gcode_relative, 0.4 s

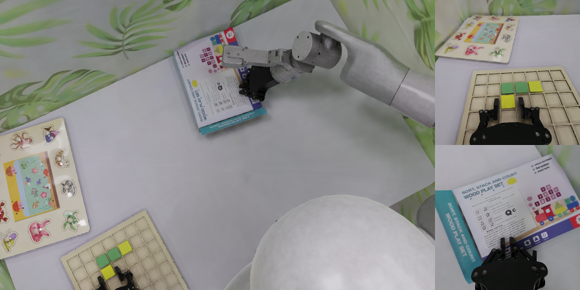R 472 -155 51, 25 45 -86, 89 -45 2, 8. L 209 314 21, 89 6 -45, 7 -100 0, 35. Camera 120 92 1124, 23 -11 -97, -44 -90 0

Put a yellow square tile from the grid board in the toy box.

T1 G91 G1 X0.0 Y0.0 Z0.0 A0.0 B0.0 C0.0 S9.8
T2 G91 G1 X-1.0 Y0.7 Z-1.6 A-0.2 B0.1 C0.5 S25.4
